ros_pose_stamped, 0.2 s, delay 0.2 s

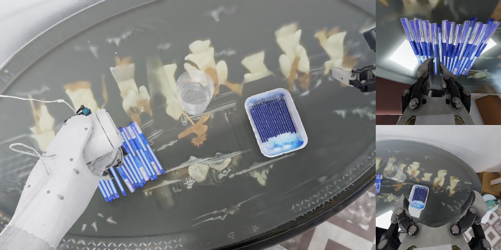R 458 -343 273, 79 22 -57, 28 -96 2, 126. L 402 188 29, 0 0 -100, 31 -95 -1, 11. Camera 171 56 1029, 28 -6 -96, -22 -98 0
right_pose: {position: {x: 0.4581, y: -0.3425, z: 0.2727}, orientation: {x: -0.875, y: -0.131, z: -0.462, w: 0.057}}
right_gripper: {position: 0.1262}
left_pose: {position: {x: 0.4017, y: 0.1883, z: 0.0292}, orientation: {x: -0.988, y: -0.155, z: 0.001, w: 0.003}}
left_gripper: {position: 0.0107}

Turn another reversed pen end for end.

left_pose: {position: {x: 0.4074, y: 0.1796, z: 0.0303}, orientation: {x: -0.984, y: -0.177, z: -0.003, w: 0.002}}
left_gripper: {position: 0.0092}
